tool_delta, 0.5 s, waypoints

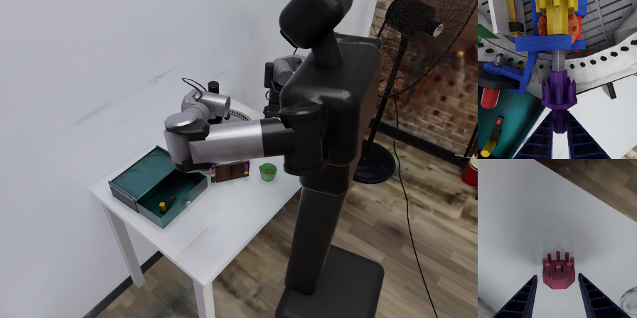R 173 1012 1228, 0 100 0, 99 0 -16, 49. L -94 919 930, -1 99 13, 100 2 -6, 17. Camera 1044, 0 70 72, 100 -1 0

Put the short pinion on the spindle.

R499501512500500500501 L500500500500500500483
